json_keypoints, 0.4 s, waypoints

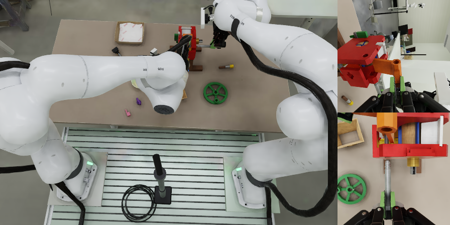R 492 -194 188, -1 26 -97, 100 3 0, 10. L 447 -77 251, 95 -23 -19, 20 0 98, 12. Camera -204 -17 1076, 38 0 -92, 4 -100 1
{"right": {"points": [493.0, -224.7, 303.6, 477.0, -194.4, 187.6, 507.2, -193.4, 187.6]}, "left": {"points": [332.3, -48.8, 273.7, 449.9, -76.5, 266.5, 443.7, -76.6, 235.3]}}

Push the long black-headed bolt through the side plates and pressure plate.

{"right": {"points": [493.2, -224.6, 303.4, 482.3, -194.1, 187.4, 502.3, -193.5, 187.4]}, "left": {"points": [332.2, -49.7, 265.1, 448.7, -77.7, 252.5, 444.7, -77.7, 232.5]}}
